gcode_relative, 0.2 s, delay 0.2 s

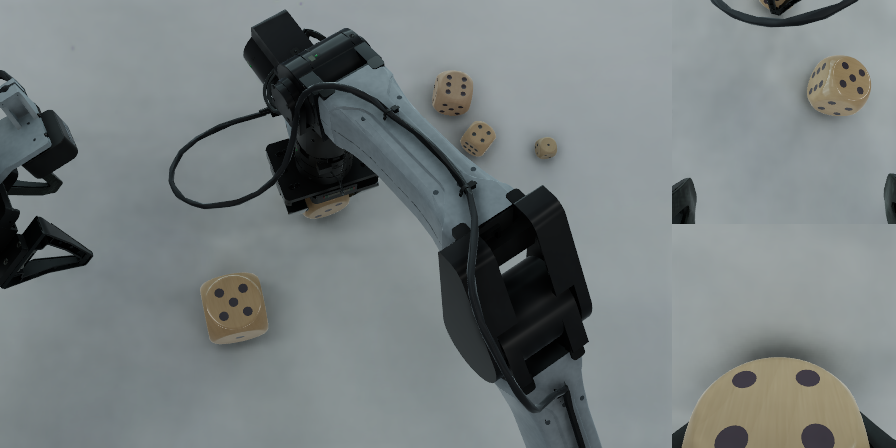R 375 -67 21, -10 -4 -99, 32 -95 0, 50. L 309 178 150, 2 -69 -72, -84 -40 36, 92. Camera 48 7 972, 29 -9 -95, -2 -100 9

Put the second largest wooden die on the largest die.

T1 G91 G1 X-0.4 Y0.6 Z8.0 A0.0 B0.0 C0.0 S8.3
T2 G91 G1 X0.0 Y0.0 Z0.0 A0.0 B0.0 C0.0 S92.7
